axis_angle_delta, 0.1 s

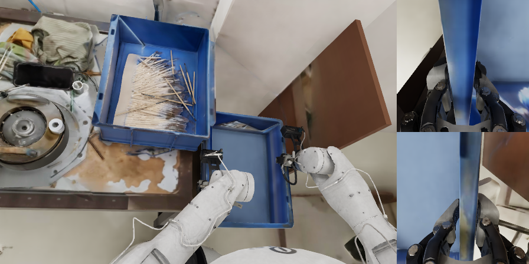R 445 -341 -85, 30 4 -95, 0 -100 -5, 14. L 324 -51 -85, 16 0 -99, -3 -100 -1, 17. Camera 132 208 850, 39 -22 -89, -1 -97 24

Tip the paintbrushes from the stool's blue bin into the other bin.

right position: -0.2 0.0 -1.0; rotation: -0.21 0.32 0.92 0.8; gripper: 0.0
left position: -0.9 0.1 -1.4; rotation: 0.39 0.87 -0.31 1.7; gripper: 0.0
